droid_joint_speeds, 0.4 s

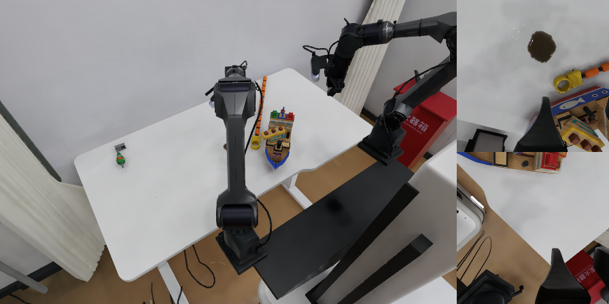R joints 27 71 -46 -14 65 -17, 208 -249 307, 14 -15 -98, 75 -63 20, 38. L joints -33 129 -98 -3 55 -60, 373 21 178, 3 -12 -99, 44 -89 13, 60. Camera -257 508 932, 53 -37 -77, -57 -82 0

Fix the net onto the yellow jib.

[0.00, 0.00, 0.00, 0.00, 0.00, 0.00, 0.70, 0.25, 0.12, -0.11, -0.09, -0.07, 0.47, 0.52]
